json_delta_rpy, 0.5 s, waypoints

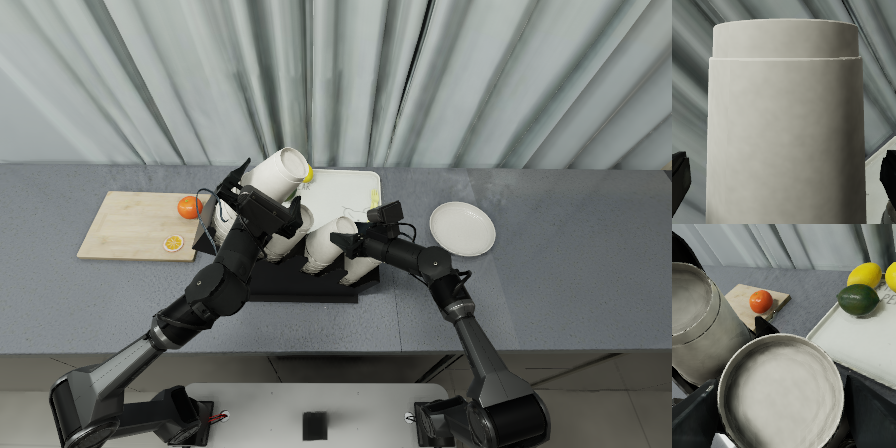R 334 -62 237, 55 76 -35, 64 -65 -42, 64. L 330 79 397, 98 -21 -5, -20 -75 -63, 103. Camera -82 -27 883, 56 -2 -83, 1 -100 3

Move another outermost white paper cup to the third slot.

{"right": {"position": {"x": -0.5, "y": -0.2, "z": -1.6}, "rotation": {"roll": 0.0, "pitch": 0.3, "yaw": 0.1}, "grip": 0.87}, "left": {"position": {"x": -0.2, "y": -0.2, "z": 0.2}, "rotation": {"roll": 0.1, "pitch": 0.0, "yaw": -0.1}, "grip": 0.70}}
